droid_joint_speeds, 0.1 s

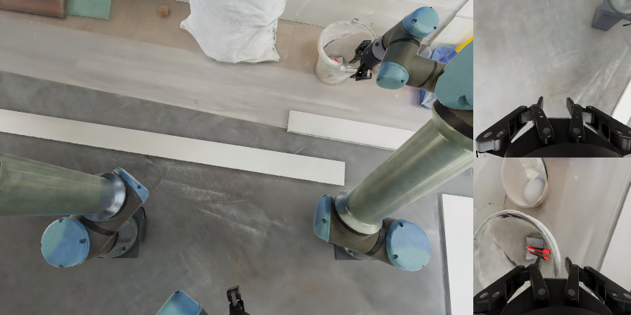R joints 70 -62 111 -153 -84 249, 635 -468 141, 26 2 -97, -96 -4 -26, 56. L joints -39 -91 122 -122 -90 -53, -167 -9 251, 0 0 -100, 97 25 0, 56. Camera 79 1 884, 24 0 -97, 1 -100 0

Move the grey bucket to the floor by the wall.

[-0.01, -0.13, 0.00, 0.13, 0.00, -0.01, 0.36, 0.00, 0.00, 0.00, 0.00, 0.00, 0.00, 0.37]
